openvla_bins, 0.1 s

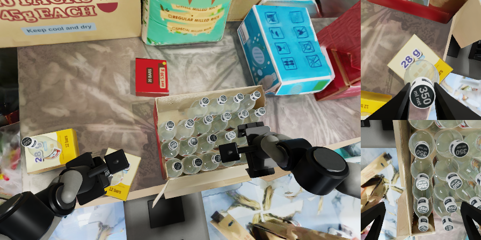R 183 91 596, -17 28 95, -17 -95 25, 89. L -194 139 554, 21 10 97, 43 88 -19, 27. Camera 822, 17 -27 -95

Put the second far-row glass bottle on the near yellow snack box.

128 128 128 128 128 128 252 128 128 127 128 128 128 0
